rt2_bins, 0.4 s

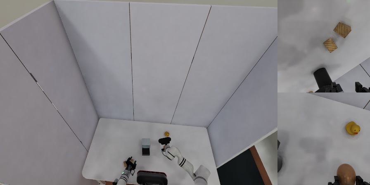R 398 -182 82, 43 -8 -90, 15 -98 15, 37. L 289 111 117, 80 -28 -54, 54 73 42, 41. Camera -70 64 1353, 67 0 -74, 1 -100 1

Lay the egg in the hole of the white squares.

0 127 134 131 130 127 127 255 128 134 126 123 139 138 82
